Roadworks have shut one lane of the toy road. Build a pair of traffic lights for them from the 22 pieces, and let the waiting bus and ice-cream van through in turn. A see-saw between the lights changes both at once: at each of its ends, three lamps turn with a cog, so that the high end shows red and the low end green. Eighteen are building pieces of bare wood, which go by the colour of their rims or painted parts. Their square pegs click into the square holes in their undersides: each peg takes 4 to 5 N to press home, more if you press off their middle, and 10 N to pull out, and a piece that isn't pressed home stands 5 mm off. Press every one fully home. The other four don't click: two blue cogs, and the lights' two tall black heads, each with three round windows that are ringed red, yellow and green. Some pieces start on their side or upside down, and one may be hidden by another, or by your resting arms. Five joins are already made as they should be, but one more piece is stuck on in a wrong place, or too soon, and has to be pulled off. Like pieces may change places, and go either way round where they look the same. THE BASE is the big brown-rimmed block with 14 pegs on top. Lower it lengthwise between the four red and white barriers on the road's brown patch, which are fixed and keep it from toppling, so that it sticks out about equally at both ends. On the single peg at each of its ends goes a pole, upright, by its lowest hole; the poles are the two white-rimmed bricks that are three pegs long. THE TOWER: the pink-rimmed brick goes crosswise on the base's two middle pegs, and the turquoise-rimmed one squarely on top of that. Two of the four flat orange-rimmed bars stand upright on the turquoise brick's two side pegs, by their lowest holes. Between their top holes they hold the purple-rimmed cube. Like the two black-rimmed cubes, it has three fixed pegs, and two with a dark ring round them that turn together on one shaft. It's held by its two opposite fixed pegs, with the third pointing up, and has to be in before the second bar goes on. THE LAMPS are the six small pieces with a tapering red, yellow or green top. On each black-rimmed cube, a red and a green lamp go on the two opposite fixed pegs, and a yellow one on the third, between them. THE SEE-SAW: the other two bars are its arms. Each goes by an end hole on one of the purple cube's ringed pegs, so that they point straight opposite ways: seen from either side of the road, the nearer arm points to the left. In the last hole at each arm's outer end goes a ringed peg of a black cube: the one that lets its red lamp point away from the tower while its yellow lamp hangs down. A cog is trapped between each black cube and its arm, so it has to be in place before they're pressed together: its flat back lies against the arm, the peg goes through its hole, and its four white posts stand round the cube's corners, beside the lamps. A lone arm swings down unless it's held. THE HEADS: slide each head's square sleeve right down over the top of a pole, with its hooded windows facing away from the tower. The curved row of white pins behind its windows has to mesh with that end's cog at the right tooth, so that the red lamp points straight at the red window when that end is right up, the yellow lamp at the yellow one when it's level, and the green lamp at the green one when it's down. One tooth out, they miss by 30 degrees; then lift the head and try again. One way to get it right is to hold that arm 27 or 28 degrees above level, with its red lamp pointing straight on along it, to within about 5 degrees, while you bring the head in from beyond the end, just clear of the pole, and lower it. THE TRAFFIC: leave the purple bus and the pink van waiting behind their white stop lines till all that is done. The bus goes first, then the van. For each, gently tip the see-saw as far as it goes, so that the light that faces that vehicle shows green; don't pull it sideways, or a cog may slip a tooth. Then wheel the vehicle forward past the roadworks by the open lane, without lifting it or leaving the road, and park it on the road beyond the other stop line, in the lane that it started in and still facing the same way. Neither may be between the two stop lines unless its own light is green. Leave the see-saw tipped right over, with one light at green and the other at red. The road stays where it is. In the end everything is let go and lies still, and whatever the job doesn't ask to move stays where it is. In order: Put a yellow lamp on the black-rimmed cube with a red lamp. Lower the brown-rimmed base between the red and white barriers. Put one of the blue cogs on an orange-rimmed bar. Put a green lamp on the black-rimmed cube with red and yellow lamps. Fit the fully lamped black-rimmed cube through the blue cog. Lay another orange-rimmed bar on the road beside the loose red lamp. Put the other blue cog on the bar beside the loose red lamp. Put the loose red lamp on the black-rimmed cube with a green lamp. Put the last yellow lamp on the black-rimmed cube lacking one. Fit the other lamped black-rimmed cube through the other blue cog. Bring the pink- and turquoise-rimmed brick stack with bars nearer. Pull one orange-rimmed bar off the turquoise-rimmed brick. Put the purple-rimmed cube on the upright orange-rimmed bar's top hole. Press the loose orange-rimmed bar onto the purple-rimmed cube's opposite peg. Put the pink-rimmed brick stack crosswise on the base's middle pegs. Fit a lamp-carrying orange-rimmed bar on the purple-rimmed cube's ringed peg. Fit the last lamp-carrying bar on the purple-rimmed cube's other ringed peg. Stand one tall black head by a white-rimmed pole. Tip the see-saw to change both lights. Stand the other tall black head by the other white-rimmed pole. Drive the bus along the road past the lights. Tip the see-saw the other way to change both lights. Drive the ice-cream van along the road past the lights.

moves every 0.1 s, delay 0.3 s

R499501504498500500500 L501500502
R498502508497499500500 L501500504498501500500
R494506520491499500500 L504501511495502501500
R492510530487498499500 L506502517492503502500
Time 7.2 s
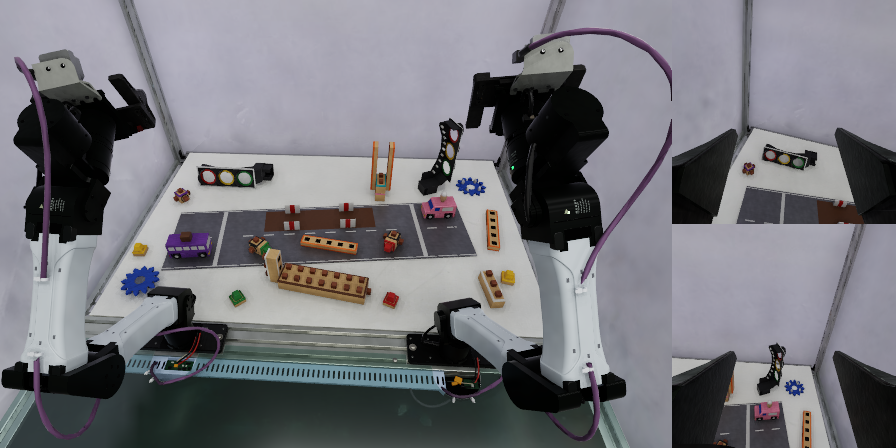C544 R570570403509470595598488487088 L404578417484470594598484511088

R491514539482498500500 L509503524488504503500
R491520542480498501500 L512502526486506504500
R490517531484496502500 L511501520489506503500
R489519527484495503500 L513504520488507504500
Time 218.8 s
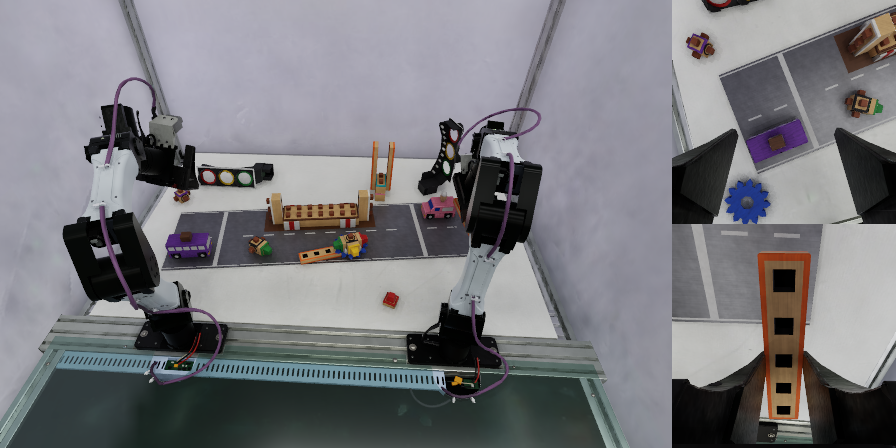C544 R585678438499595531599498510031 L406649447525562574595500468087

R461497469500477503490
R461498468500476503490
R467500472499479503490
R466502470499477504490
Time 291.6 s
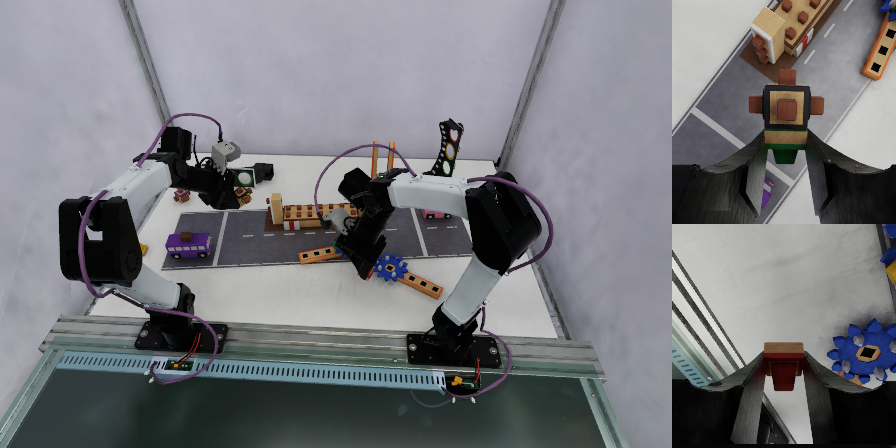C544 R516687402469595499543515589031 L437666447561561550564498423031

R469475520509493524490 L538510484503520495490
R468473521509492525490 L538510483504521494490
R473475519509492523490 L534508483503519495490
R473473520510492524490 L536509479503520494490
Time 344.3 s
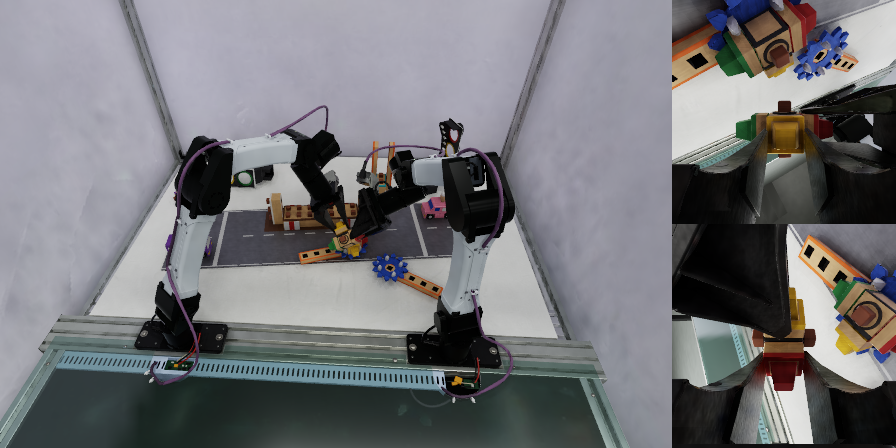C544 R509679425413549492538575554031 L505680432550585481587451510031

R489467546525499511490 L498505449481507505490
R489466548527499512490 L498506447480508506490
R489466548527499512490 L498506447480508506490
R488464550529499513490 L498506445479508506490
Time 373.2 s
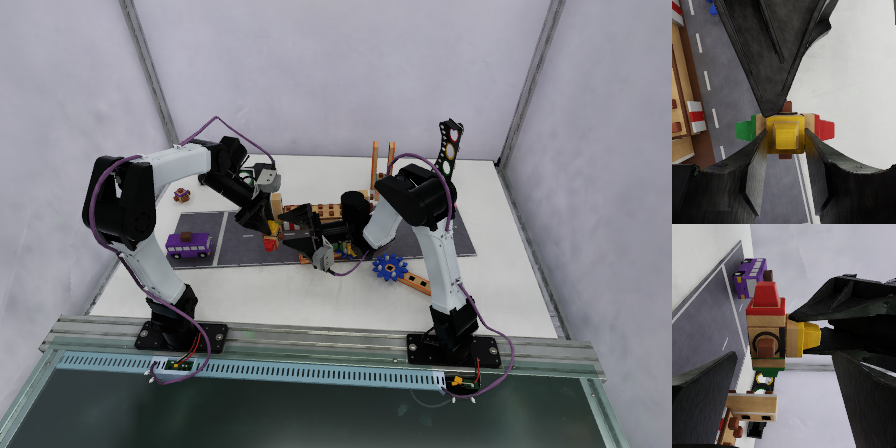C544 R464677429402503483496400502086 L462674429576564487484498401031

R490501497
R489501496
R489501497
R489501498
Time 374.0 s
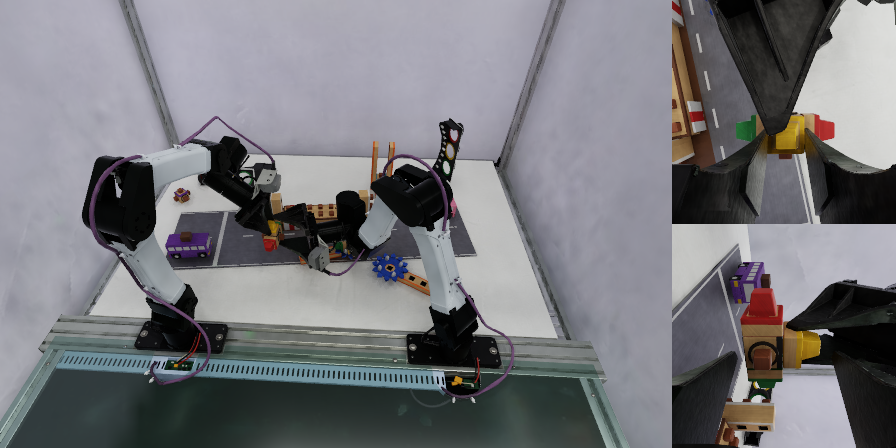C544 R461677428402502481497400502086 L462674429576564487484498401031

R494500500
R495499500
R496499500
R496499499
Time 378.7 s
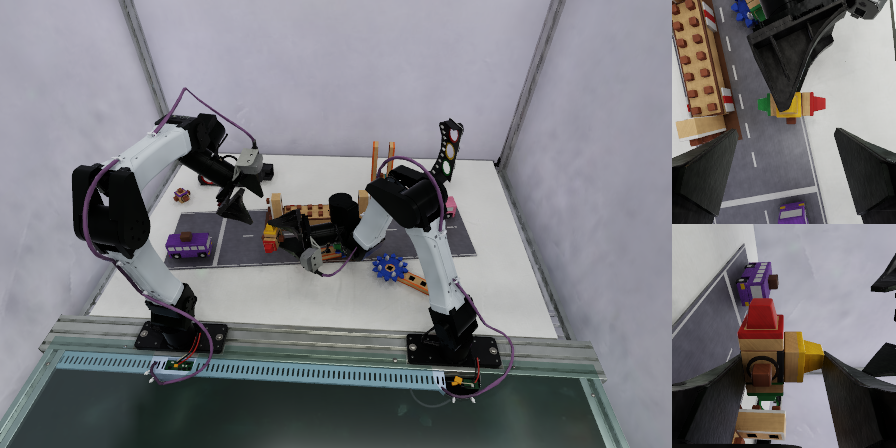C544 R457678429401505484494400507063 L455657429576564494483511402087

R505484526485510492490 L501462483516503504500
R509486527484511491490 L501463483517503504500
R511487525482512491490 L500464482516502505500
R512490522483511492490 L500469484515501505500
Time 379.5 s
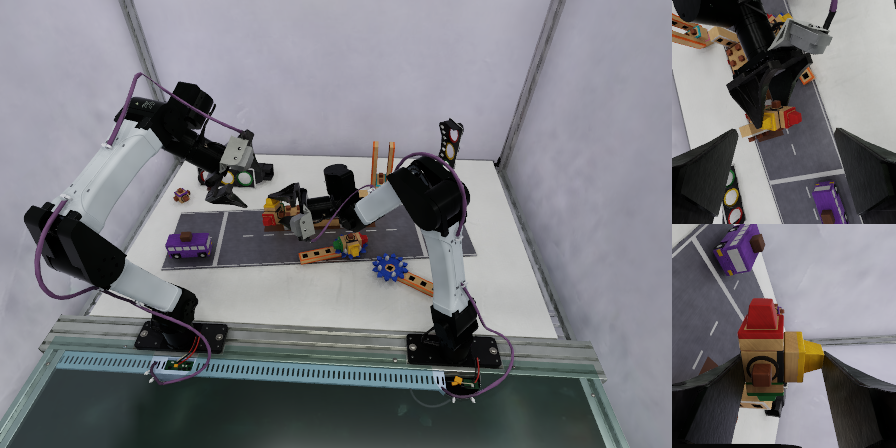C544 R458668441401514497486404526063 L458633418576564508472544415087

R520489514483512493490 L500466487517498501500
R519491512485511494490 L502469491516498500500
R521491512484512493490 L506465493517497498500
R524492511483513493490 L509463496518496496500
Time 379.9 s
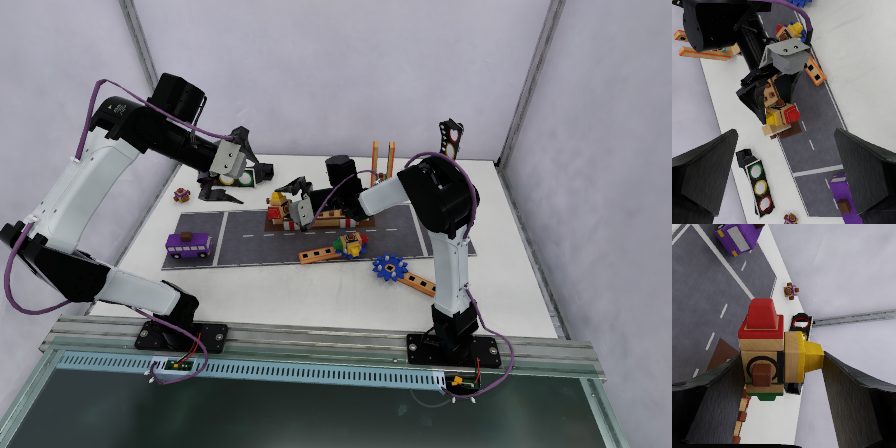C544 R462668445402520504483410539063 L458624410577563513467556424087

R521492508485511494490 L510467501516495495500
R524491506485513494490 L517466504515494492500
R527492505483514493490 L524466505514493491500
R522493503486512495490 L524469505511493491500
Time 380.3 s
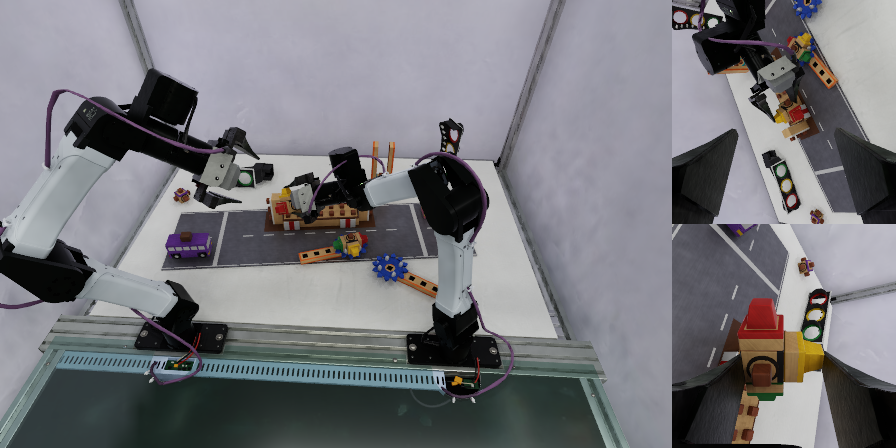C544 R468667449405530512481419556063 L461615401578560516461568438087

R524492503486512495490 L530471504510492490500
R525493502486512495490 L535477506508490491500
R524494501486512495490 L540481503507492491500
R526492500487512495490 L544487500505493492500
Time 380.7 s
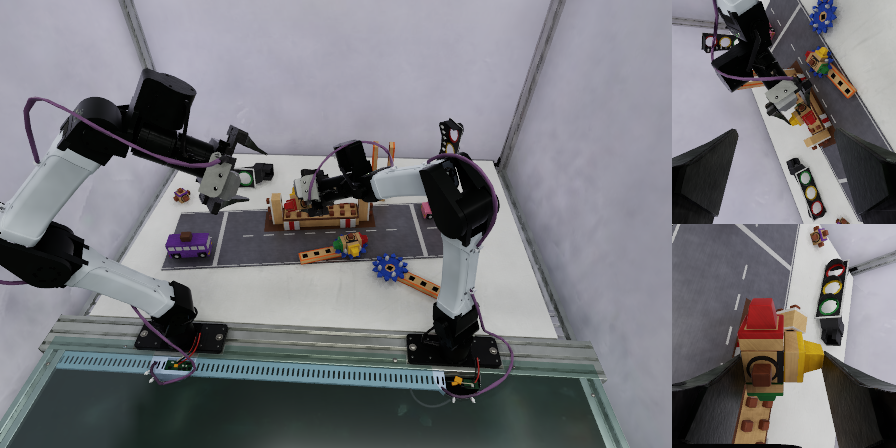C544 R474667450409538518483428567063 L466610395582555517460575447087

R526492498487512495490 L543491499504492492500
R527492497487513495490 L545496494504493494500
R528493497487513495490 L545503490503493495500
R528493495487513495490 L544508490503493496500
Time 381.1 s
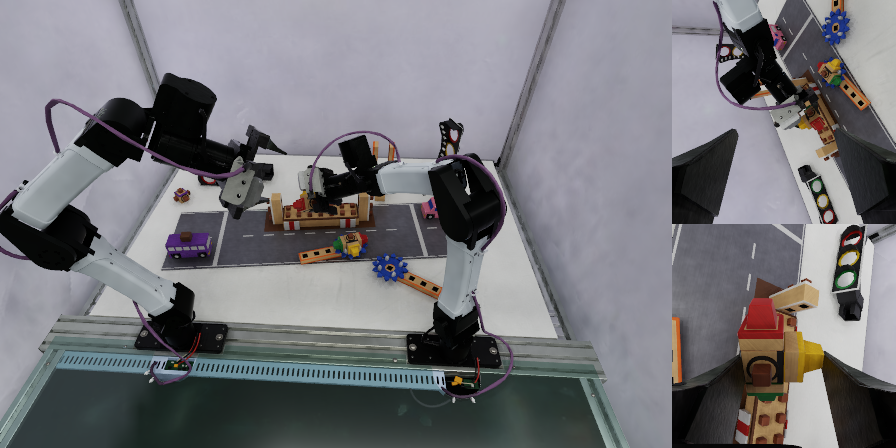C544 R482668450415547522487439578063 L477608392583553519461579452087

R528494494487513495490 L543513489503492497500
R529495493487514495490 L541516488503493498500
R529495491487514495490 L539518487503493498500
R530495491487514495490 L538520487503493498500
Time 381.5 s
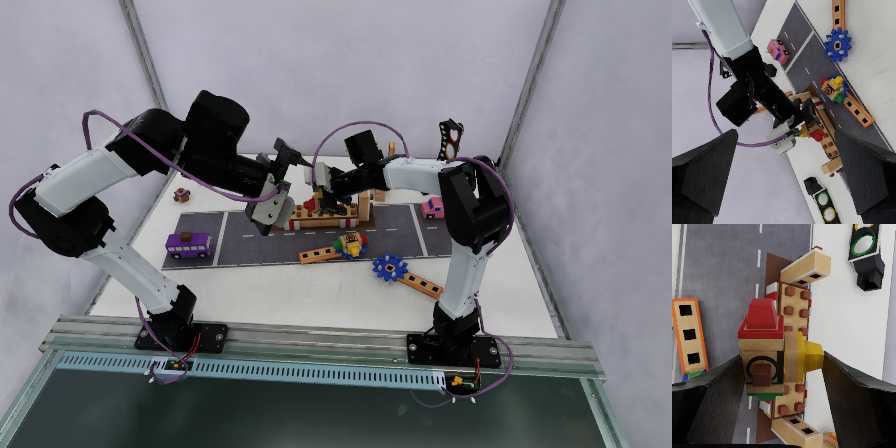C544 R488669449420554526492448585063 L487611386583553519459580455087

R530495490487514495490 L535523486504493499500
R530496489487514495490 L534525486504494499500
R530497487487514495490 L532528486504494500500
R530497486487514495490 L530531487504494501500
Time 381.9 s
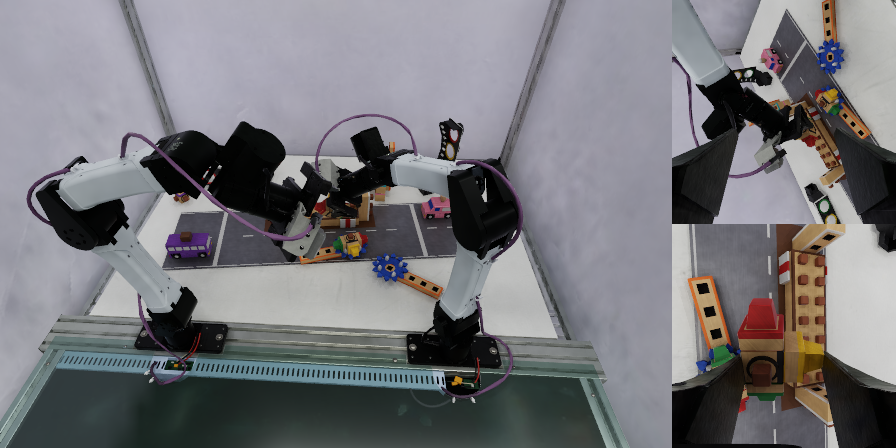C544 R497670446428563528501460592063 L498620379580556520455579459087

R530497485487515495490 L528532488505494501500
R530497485488515494490 L527534488505494501500
R529498484488515494490 L524537490505494502500
R530498483488515494490 L522538492505494502500
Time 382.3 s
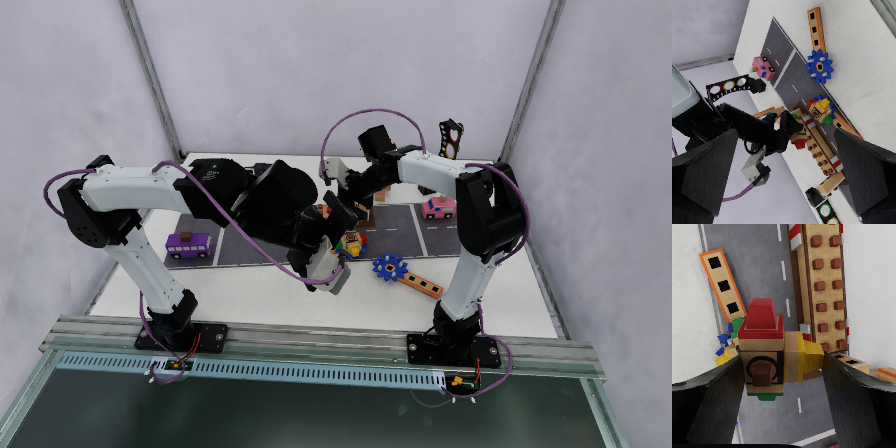C544 R506671442436571529510471595063 L506630372576561522449577462087

R530499483488515494490 L520540493505495503500
R531500481488516494490 L517542495505495504500
R532501479487516493490 L516543496506495504500
R529502480488515494490 L513539498505495503500
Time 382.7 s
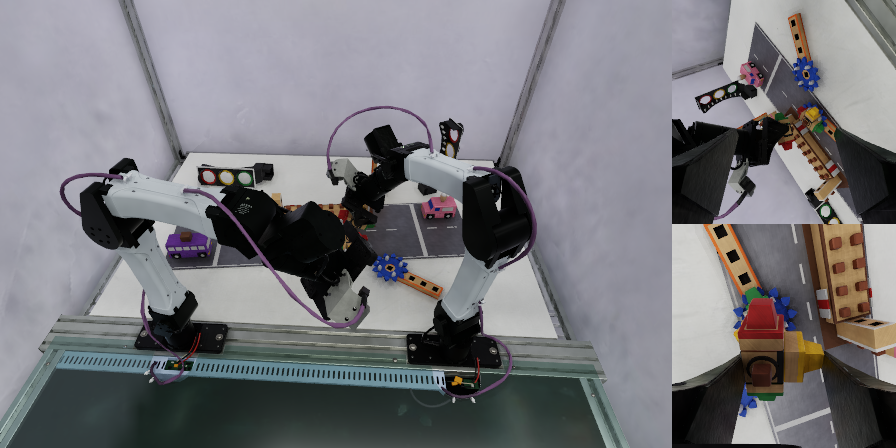C544 R514672438445578528521480596063 L511643368571566524443575466087

R533507476486517492490 L511534499505495502500
R536510473485518491490 L510527501505495501500
R538519472484520490490 L508516502504495499500
R537527472484519490490 L507509503503495498500
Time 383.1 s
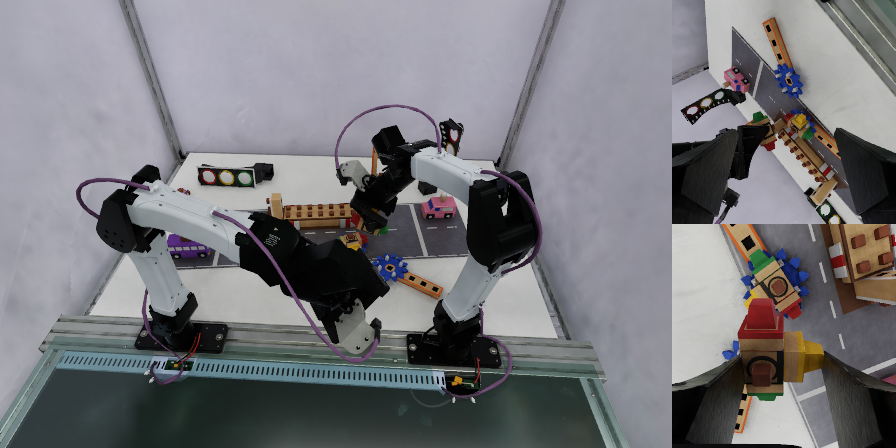C544 R522673433454584527533488594063 L514657365565571526435570469087

R528527476486515492490 L505504504503495497500
R520529481488511494490 L504502504503495496500
R514526487491509496490 L504501504503495496500
R511528489492507496490 L504502504503495496500
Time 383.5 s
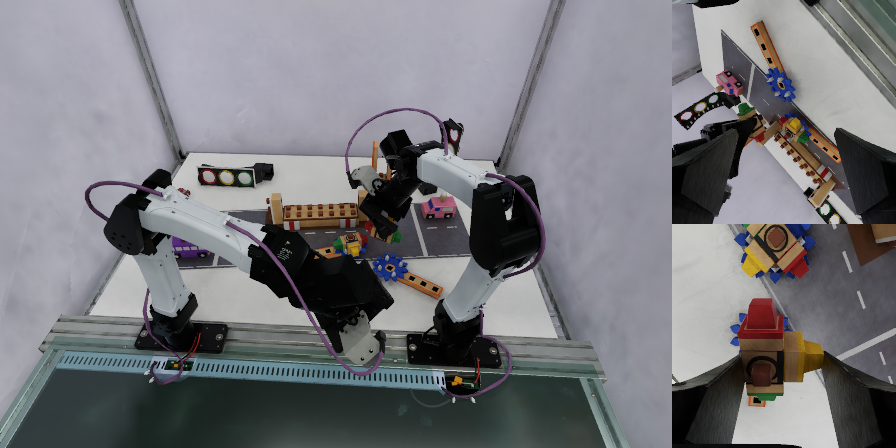C544 R530675428464590525545493589063 L515662365562573527433568470087

R508523493494506497490 L504502504503495497500
R505521496496504498490 L504502504503495497500
R503520497497503499490 L504502504503495497500
R503520497497503500490 L504502504503495497500
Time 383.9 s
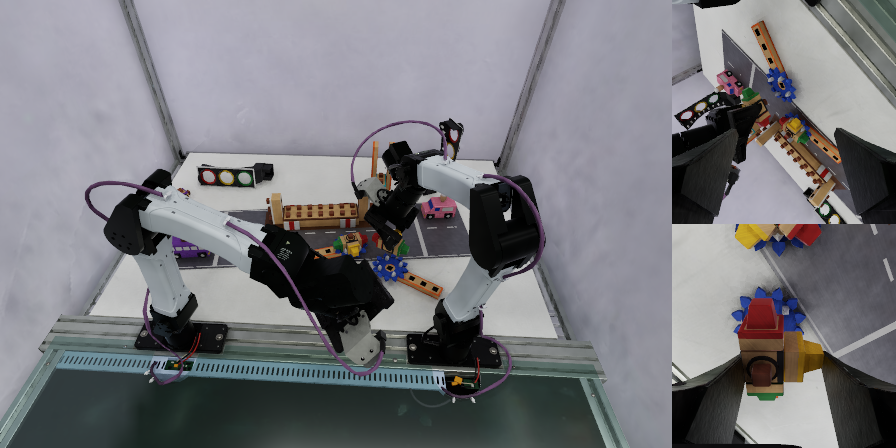C544 R535682424471594520553498585063 L515662365563573528433568470087

R503519497497502500490 L504502504503495497500
R502518498497502500490 L504502504503495497500
R502518497497502500490 L504502504503495497500
R502518496497502500490 L503502503503496497500
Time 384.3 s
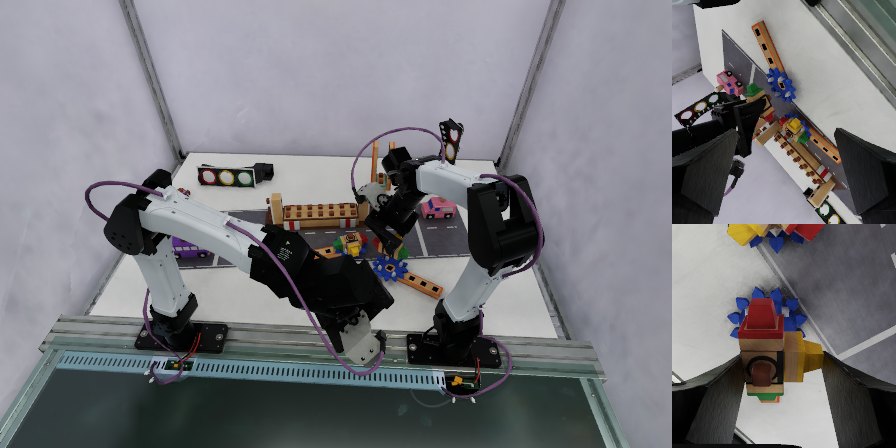C544 R536686424472594520554498584063 L515662365563573528434568470087

R502516496497502500490 L502501502502497498500
R502513496497502500490
R502510496497502500490
R502510495496502499490
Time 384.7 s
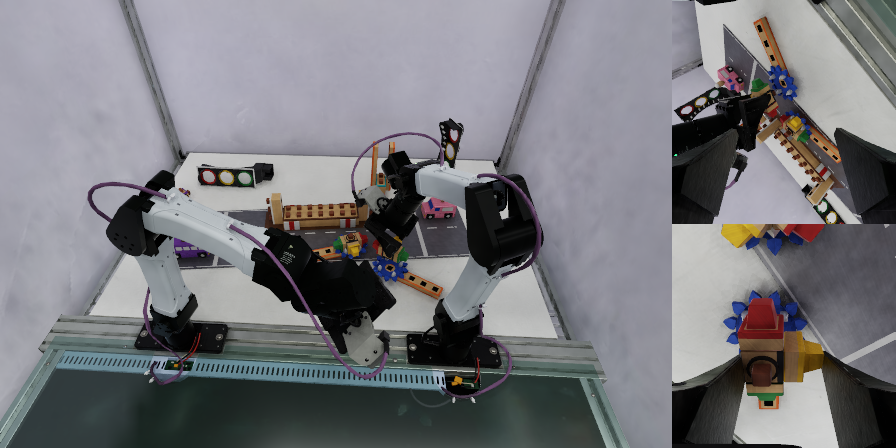C544 R536689424472594520554498584063 L516662365563571531436570470087

R503510494496502499490
R503510494496502499490
R503510494496502499490
R502509494496501499490
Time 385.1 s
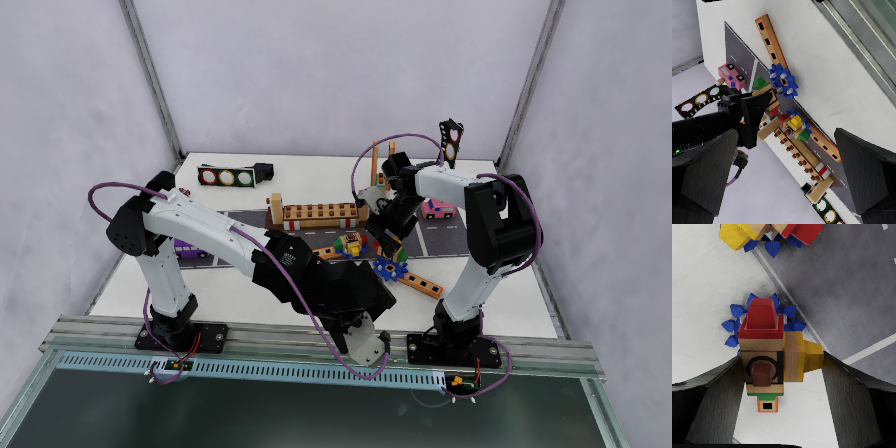C544 R536689425472594521554497584063 L516662366563571532436571469087

R502509494496501500490
R502510494496501500490
R502509494496501500490
R502509494496501500490
R502510494496501499490
R502510494496501499490
R502509494496501500490
R502509494496501500490
R502509494496501500490
R502509494496501500490
R502509494496501500490
R502508494496501500490
R501506495497501500490
R500502497
R499501498
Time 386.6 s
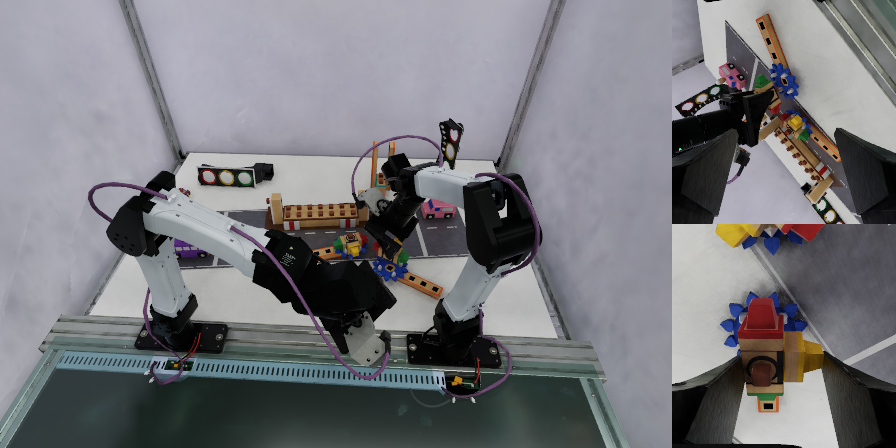C544 R536690424473594520555498584063 L516662366563570532437571469087

R499501498
R499501498
R499501498
R499502498
R499504498
R500506497
R500506497499501502490
R499506498
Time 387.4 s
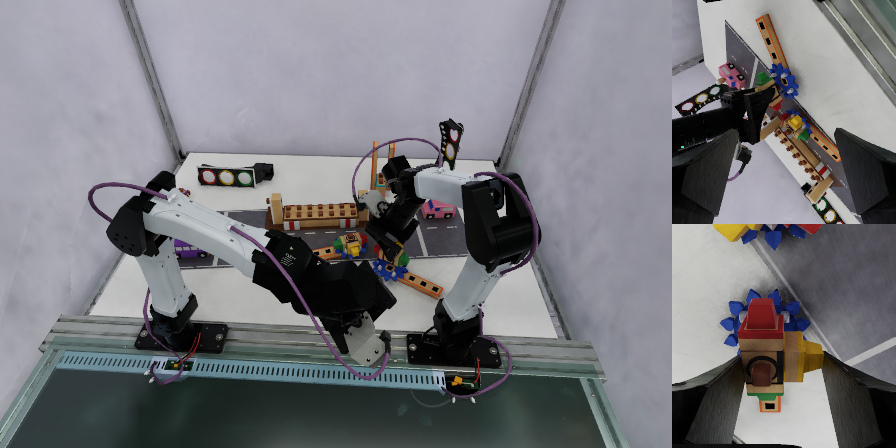C544 R537691423473595519555499583063 L516662366563570532437571469087

R499505499
R497503499
R497502499
R497500500
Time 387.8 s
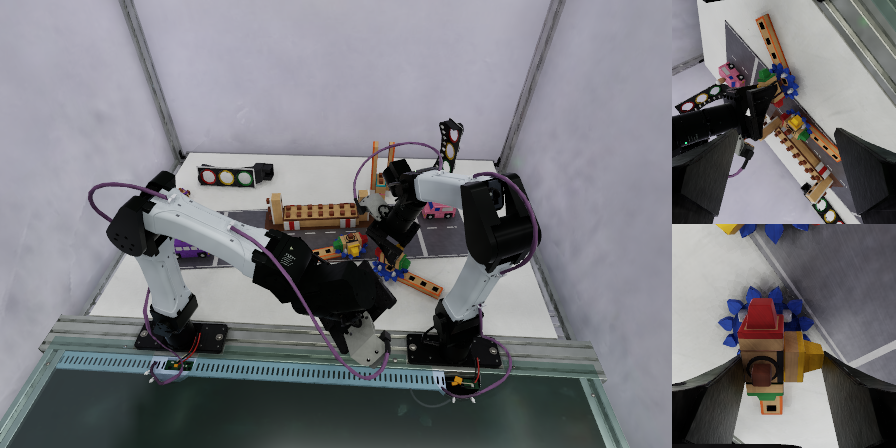C544 R537693422474595518556500583063 L516662366563570532437571469087

R497499500
R497499499
R497499499
R497499499
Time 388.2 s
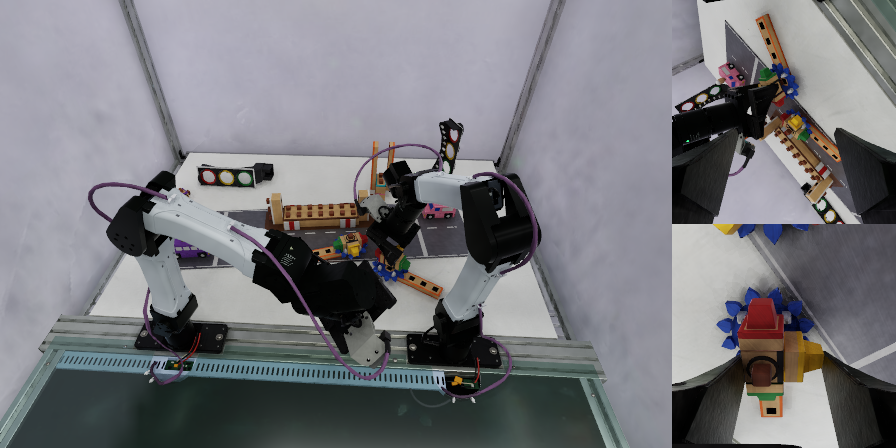C544 R537694422473595518556500583063 L516662366563570532437571469087

R497499499
R497499499
R498500499
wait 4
R500501500
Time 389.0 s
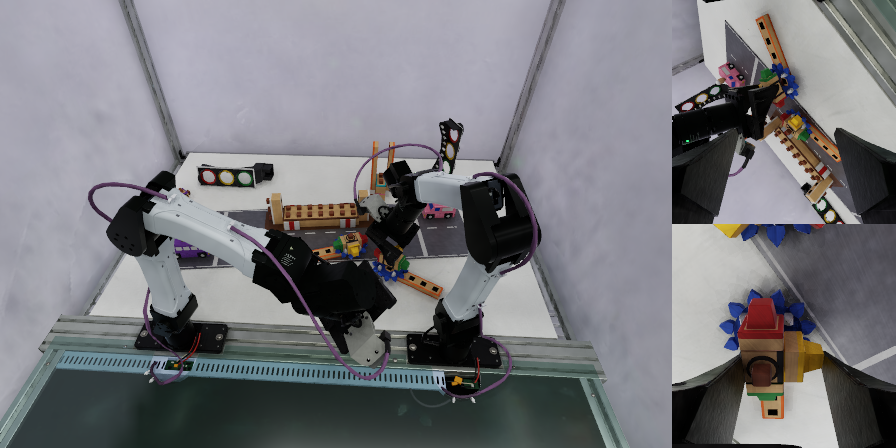C544 R537694422472594518556501583063 L516662366563570532437571469087

R500502501499500500490
R500503501
R500505501498500499490
R499505501
R499504501497500499490
R499504501
R499503502498500499490
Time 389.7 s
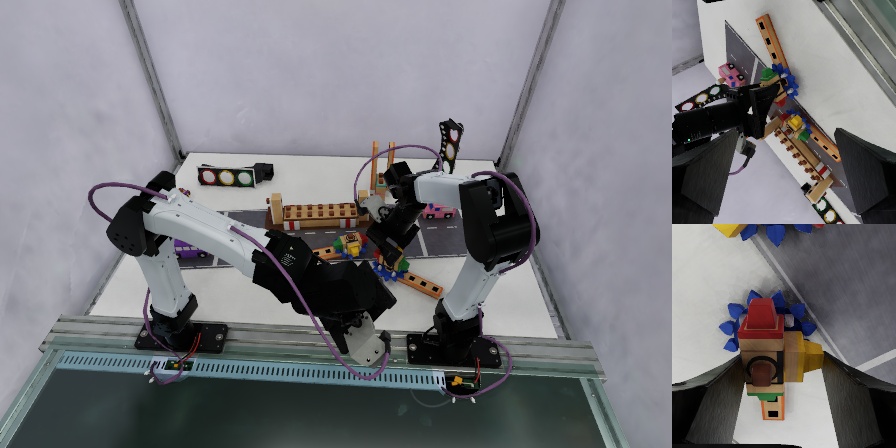C544 R537695422472594517556502583063 L516662366563570532437571469087

R499503502
R499503502
R499503501
R499503501
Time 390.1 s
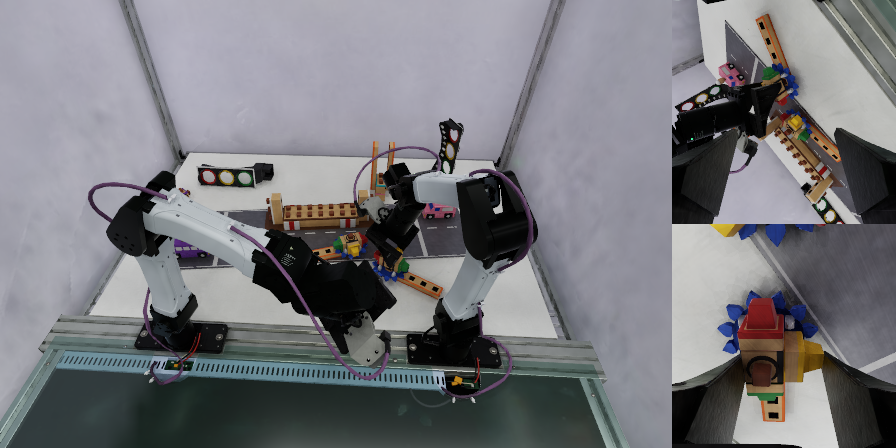C544 R537696422473595516556503583063 L516662366563570532437571469087

R499503501
R499503501
R499503501
R499503501
R499497500
R500491500
R500490500
R499489501
R499490502
R499491503
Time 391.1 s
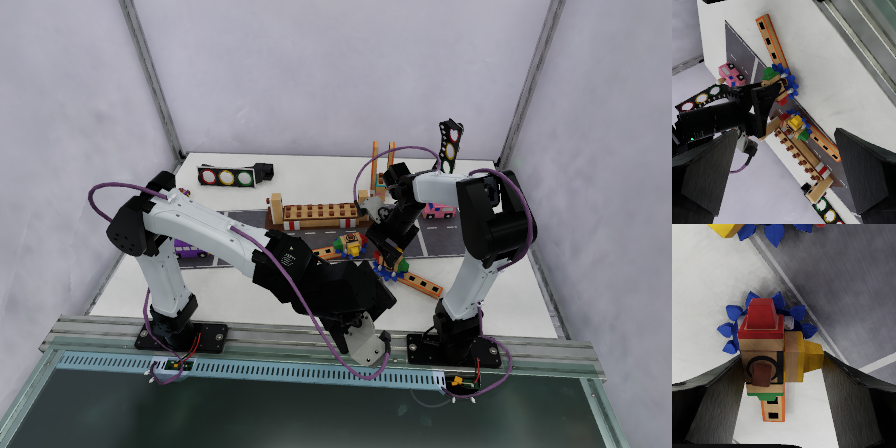C544 R537696422473595516557503582063 L516662366563570532437571469087

R499493503
R498495503
R498495503
R498494504
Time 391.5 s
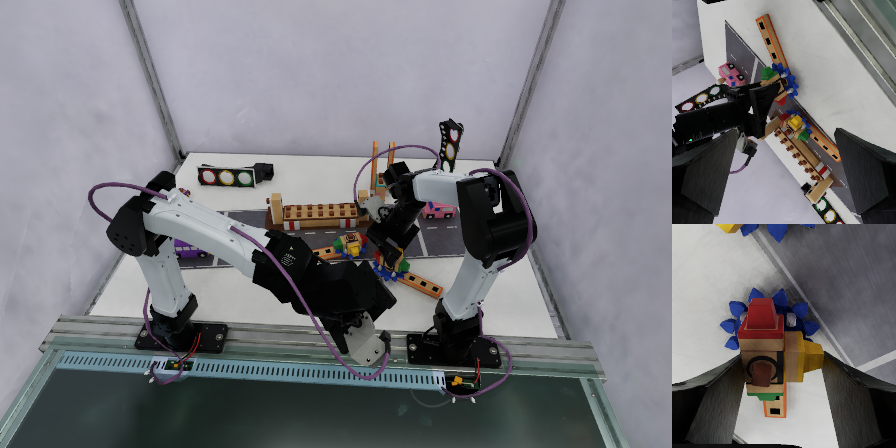C544 R537696422473595514557504582063 L516662366563570532437571469087

R498494504
R498494504
R498494504
R498494504
R499494503
R499495502
R499495503
R499495503
R499495502
R499495503
R499495503
R499495503
R499495503
R499495503
R499495502
R499497501
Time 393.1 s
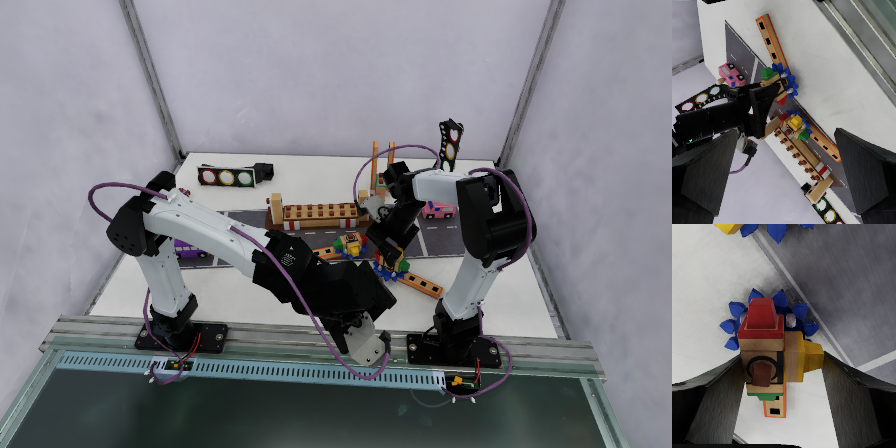C544 R537696422473595514557504582063 L516662366563570532437571469087

hold
hold
hold
hold
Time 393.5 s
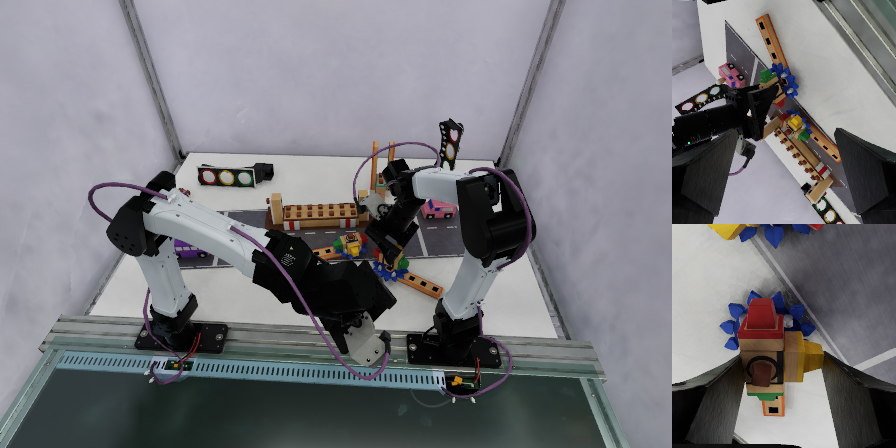C544 R537694423473595514557504582063 L516662366563570532437571469087

R500501500
R500503500
R501504500
R500505500
R500506500
R500507500
R501508501
R501509500
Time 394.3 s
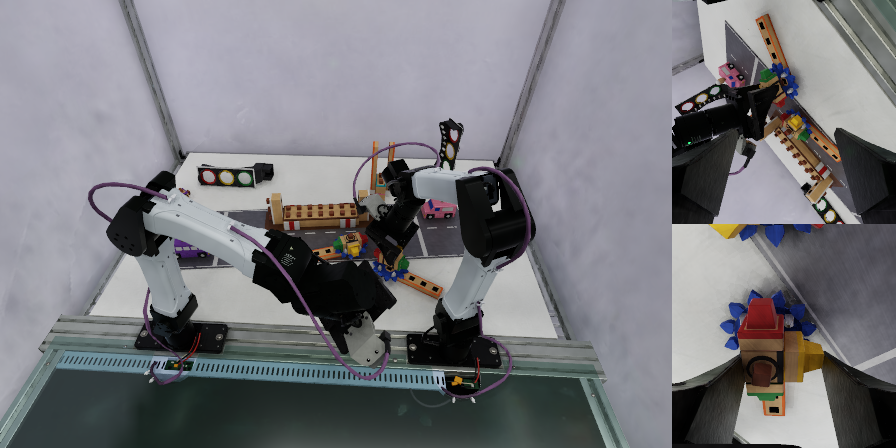C544 R537695423473595514557504582063 L516662366563570532437571469087

R501509500
R501508498
R501508497
R501508497
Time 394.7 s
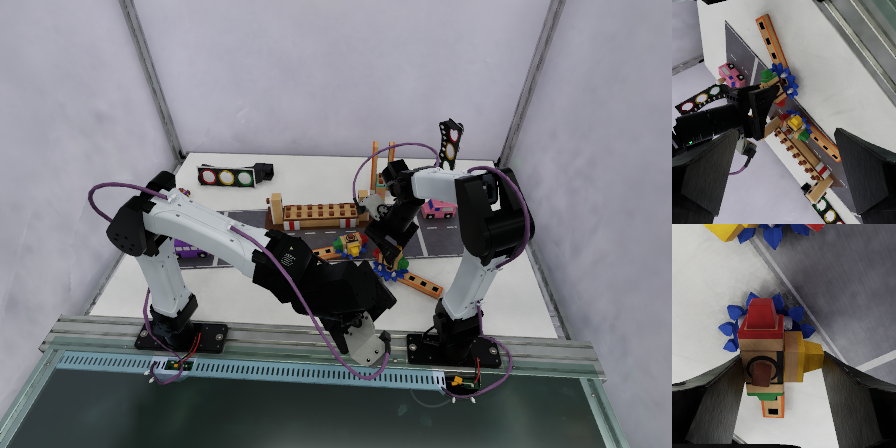C544 R537695423473595514557504582064 L516662366563570532437571469087

R501508497
R502508497
R502508497
R502508497
R501508497
R501508497
R501508497
R502508497
R502507497
R502507496
R501506497
R501506496
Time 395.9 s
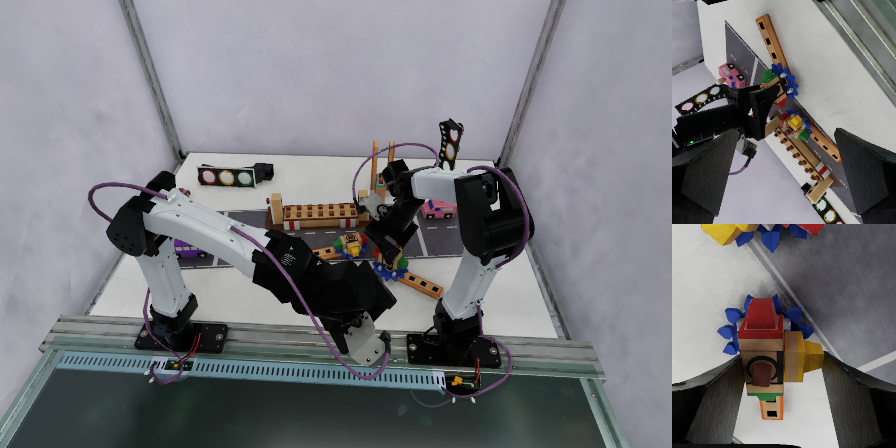C544 R536695424473595514557504582064 L516662366563570532437571469087

R502506497
R502506497
R502506497
R502506497
R502506496
R502505497
R501504498
R501504498
R501504498
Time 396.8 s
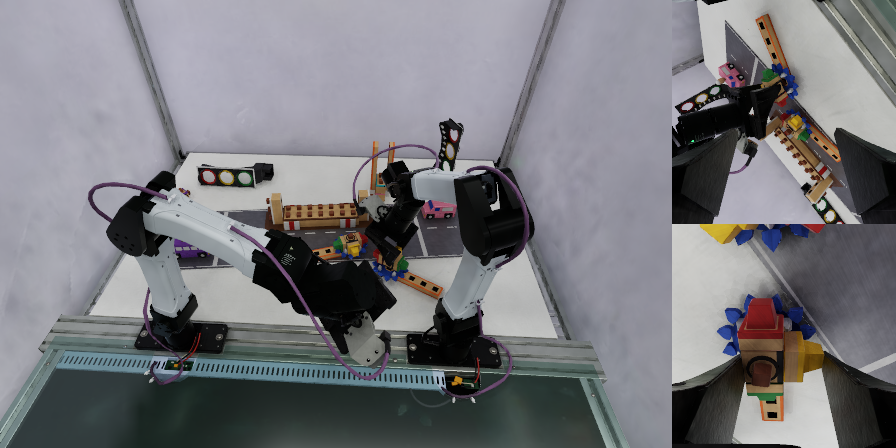C544 R537696423473595514557504582064 L516662366563570532437571469087

R501502497
R501500497
R501502497
R501503497498500500490
R501504497
R501504497
R500504497
R500504497
R500504497
R500504497
R500504497
R501504497
R501504497
R502503497
R502503497
R502504497
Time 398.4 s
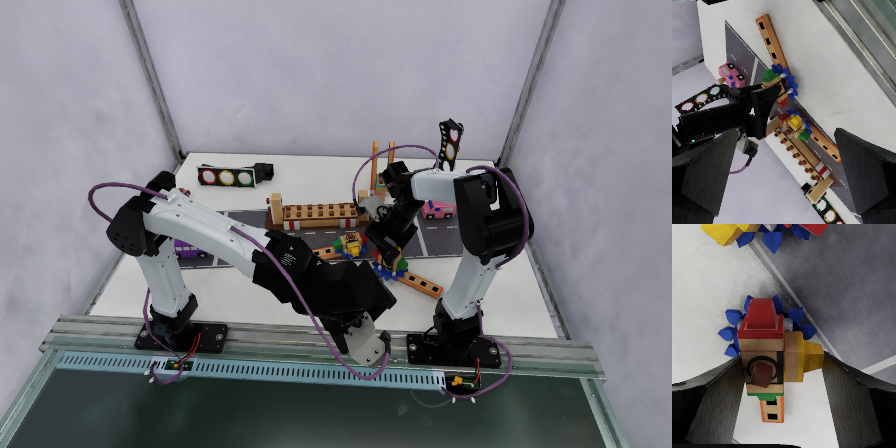C544 R536696423472595514556504582064 L516662366563570532437571469087

R502504497
R502503497
R502504497
R502503497
R502504497
R502503497
R502503497
R502503497
R502503497
R503499497
R504494497
R504493497
R504492497
R503492498
R503492499
R502493502
R501494503
